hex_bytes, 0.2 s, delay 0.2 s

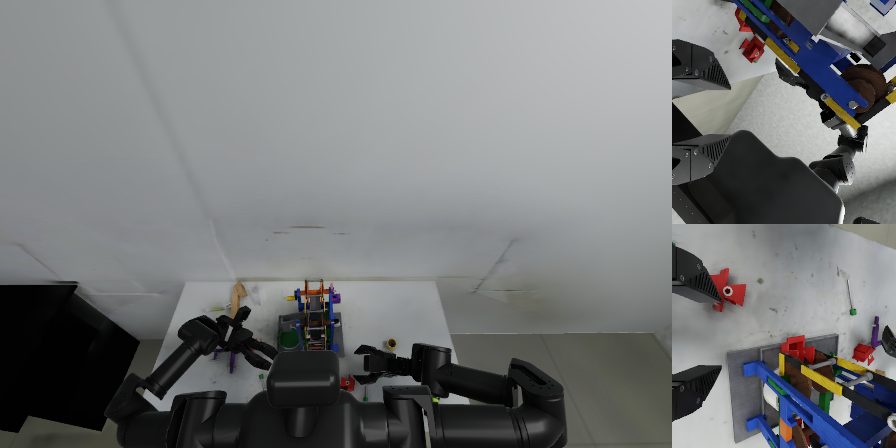R 103 1143 324, -57 80 20, 6 -20 98, 71. L -199 1068 309, 87 4 -49, -33 -71 -63, 52. Camera 1232, 2 74 67, 100 -2 0

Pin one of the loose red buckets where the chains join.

7736D485C89979E93053F7847BF7A677E73190B83D
